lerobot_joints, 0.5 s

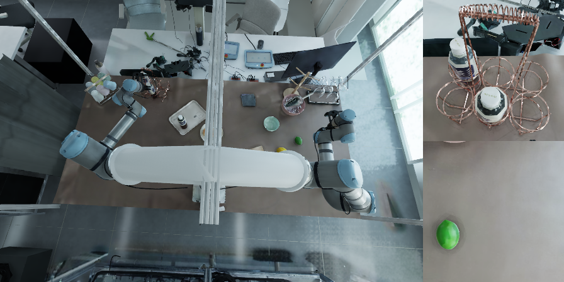R joints 93 -103 107 -94 127 -12, 394 -856 255, 2 -14 -99, 17 -98 14, 88. L joints -69 -108 -91 -121 -114 -44, 706 534 262, 50 0 -87, -1 -100 0, 59. Camera -142 -11 1583, 31 0 -95, 4 -100 1
{"right_j1.pos": 92.8, "right_j2.pos": -103.3, "right_j3.pos": 107.5, "right_j4.pos": -94.1, "right_j5.pos": 126.8, "right_j6.pos": -11.8, "right_grip.pos": 100, "left_j1.pos": -69.4, "left_j2.pos": -107.7, "left_j3.pos": -90.7, "left_j4.pos": -120.9, "left_j5.pos": -113.9, "left_j6.pos": -43.6, "left_grip.pos": 68}

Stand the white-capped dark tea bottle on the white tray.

{"right_j1.pos": 92.8, "right_j2.pos": -103.3, "right_j3.pos": 107.5, "right_j4.pos": -94.1, "right_j5.pos": 126.8, "right_j6.pos": -11.8, "right_grip.pos": 100, "left_j1.pos": -69.8, "left_j2.pos": -107.6, "left_j3.pos": -90.0, "left_j4.pos": -121.7, "left_j5.pos": -114.2, "left_j6.pos": -43.2, "left_grip.pos": 68}
